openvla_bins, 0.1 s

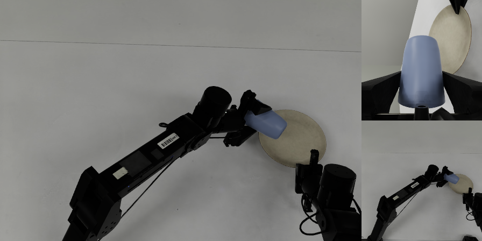R 314 124 887, -6 -37 93, -2 -93 -37, 5. L 211 -5 864, 89 -6 45, -27 73 63, 67. Camera 883, 1 -51 -86

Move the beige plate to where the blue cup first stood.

138 130 131 126 131 133 0 134 129 131 120 131 122 78
